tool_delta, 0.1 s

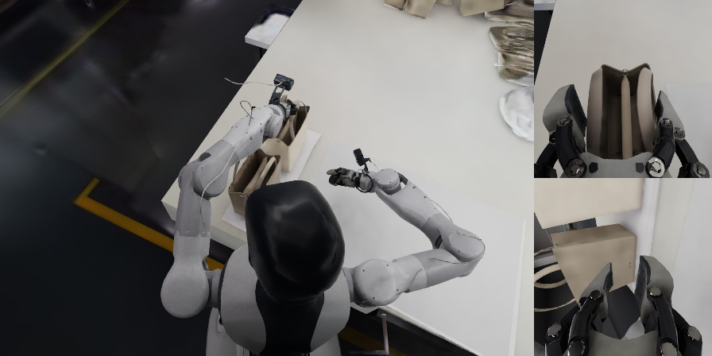R 247 1122 628, -73 50 46, 45 86 -23, 25. L 76 942 857, 38 47 80, 90 1 -43, 84. Camera 1285, -1 88 48, 100 1 0

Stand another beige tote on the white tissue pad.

R500500500500500500501 L500500500500500499541
